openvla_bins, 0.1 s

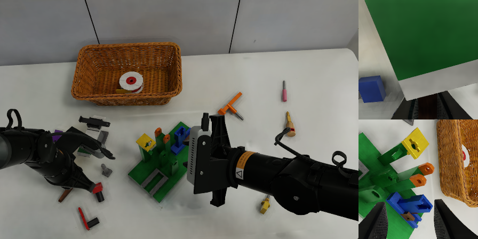R 21 67 560, -65 -10 75, -2 -99 -15, 37. L -257 147 690, 2 47 88, 90 38 -22, 14. Camera 684, 0 -52 -85

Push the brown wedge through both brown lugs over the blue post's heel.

123 131 129 137 127 117 93 128 127 126 128 128 128 0
